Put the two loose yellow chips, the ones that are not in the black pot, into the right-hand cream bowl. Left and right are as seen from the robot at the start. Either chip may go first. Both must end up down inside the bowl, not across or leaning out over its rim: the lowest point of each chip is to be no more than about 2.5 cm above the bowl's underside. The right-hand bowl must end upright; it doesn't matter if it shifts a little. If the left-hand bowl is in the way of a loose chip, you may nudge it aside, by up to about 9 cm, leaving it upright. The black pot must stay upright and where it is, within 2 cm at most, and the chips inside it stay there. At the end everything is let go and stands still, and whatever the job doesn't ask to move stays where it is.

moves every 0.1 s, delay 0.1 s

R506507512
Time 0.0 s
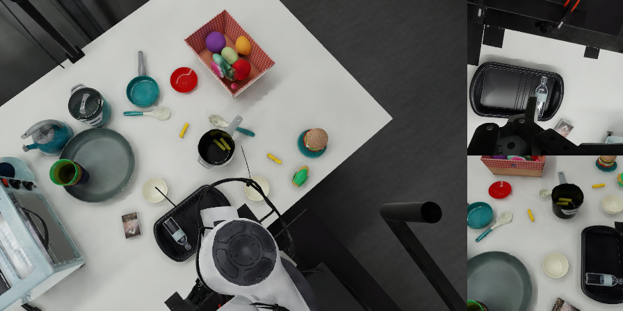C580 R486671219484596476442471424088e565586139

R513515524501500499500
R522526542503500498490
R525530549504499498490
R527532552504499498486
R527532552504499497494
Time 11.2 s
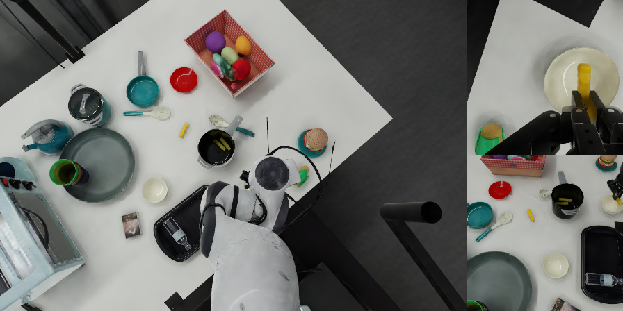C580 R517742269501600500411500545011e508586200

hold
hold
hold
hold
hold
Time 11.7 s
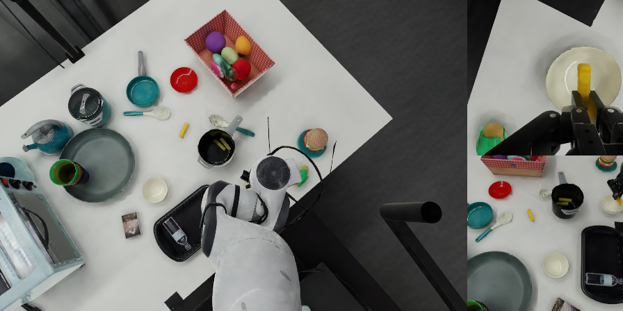C580 R517742269501600500411501545011e508586201

R500509500
R499518500
R500523501
R499521502
R498513502
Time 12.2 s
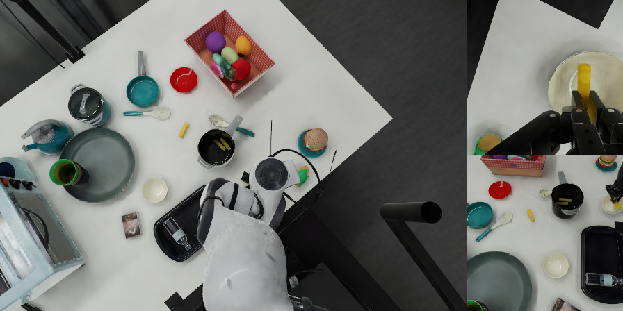C580 R518748268501600499411502545011e505589205

R499509501
R500505501
R499503501
hold
hold
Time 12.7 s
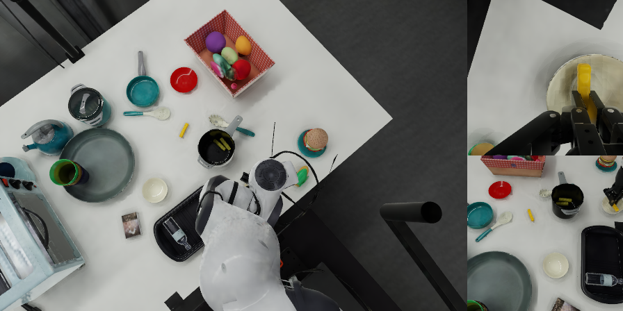C580 R517751269501600499411501545011e504592208

hold
hold
R500500500501500500514
R500500500500500500514
R500500500500500500514
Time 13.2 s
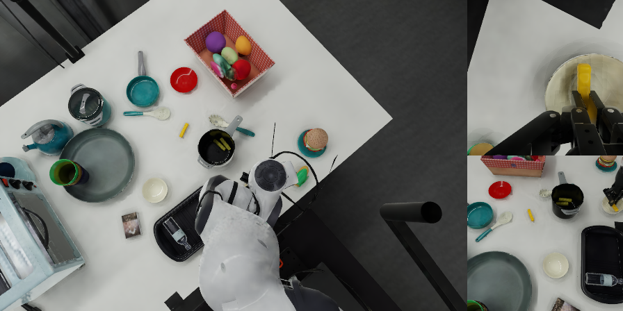C580 R517751269501600500411501545011e504592209

R500499500500500500505
R500484501
R499469501
R491453503
R486449507
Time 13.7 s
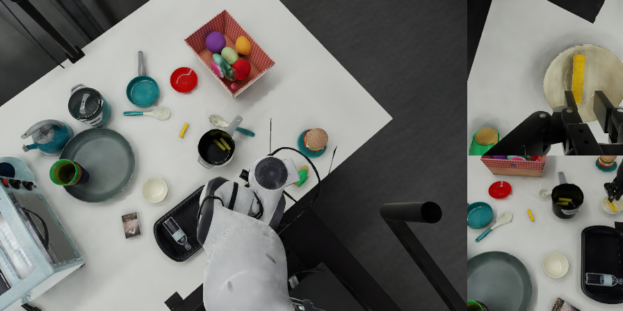C580 R517744270501600501411500545024e506588203

R479459517
R472469522
R464484531499500499504
R458492536
R453499541499501500506
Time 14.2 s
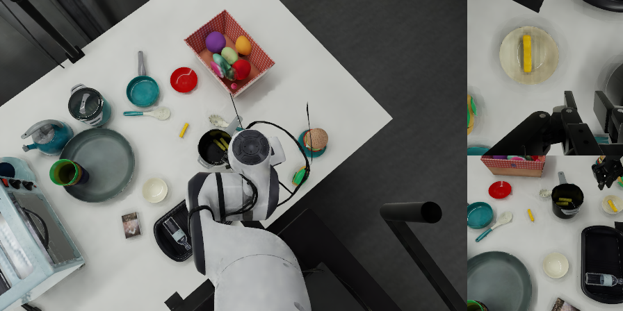C580 R503726282500600501410500544026e510583195

R451501543
R450500544
R450500544
R449503543
R449505543
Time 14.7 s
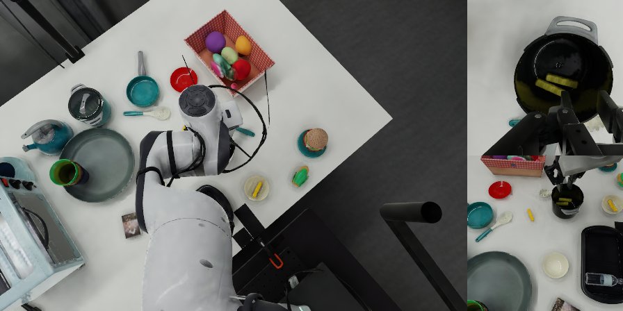C580 R477727304500600500411500545030e493597205

R455514540500500500505
R460521536500500500505
R475529522499500500505
R486530512
R496516504
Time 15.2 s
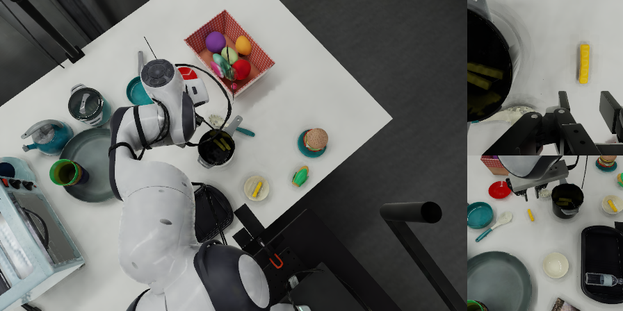C580 R459737320501600500410501544036e483615217

R497503503
R497496500
R499498499
hold
hold
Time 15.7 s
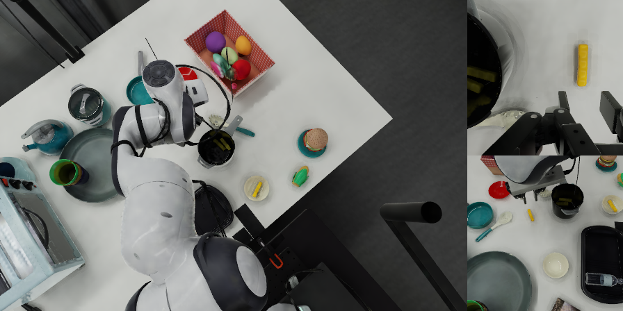C580 R458740321501600500410501544036e483618219

hold
R495507496
R491515493
R489527492501499500500
R491534494
R495530497
R498522501
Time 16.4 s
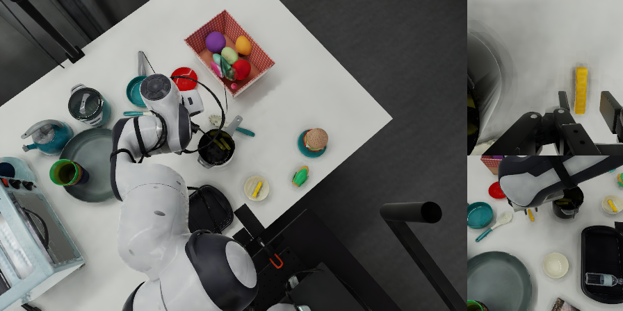C580 R454751318501600500410501544036e480623220

R499513503
R499510502
R499506501
R499502501
hold
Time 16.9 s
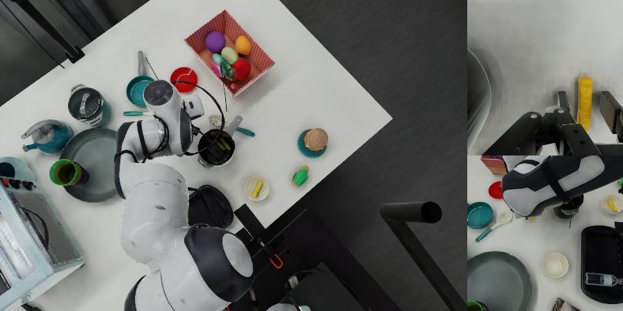C580 R454757318501600500410501544036e479627221

hold
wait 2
R500500500500499500464
R500500500500499500464
R500500500500500500467
R500500500500500500476
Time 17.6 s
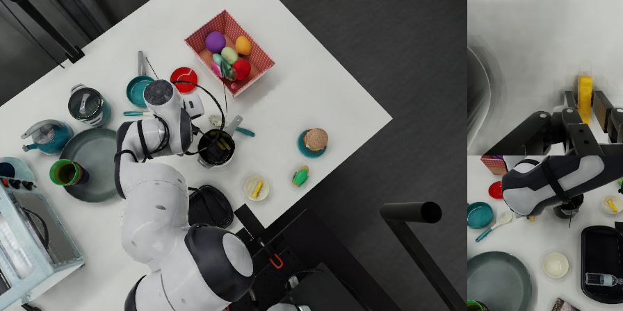C580 R454757318501600500410500543019e479627221

R499500500500500500486
R499500500500500500489
R500485500500500500489
R501470499500500500489
R507452494
